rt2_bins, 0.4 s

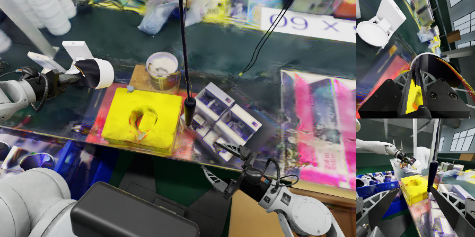R 259 -77 248, 26 94 -23, 96 -27 0, 82. L 345 459 215, 79 -21 -57, 43 -49 76, 16. Camera 115 -32 818, 35 14 -93, 38 -92 0

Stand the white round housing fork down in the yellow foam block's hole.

0 127 144 130 130 129 131 0 126 119 128 118 121 133 255
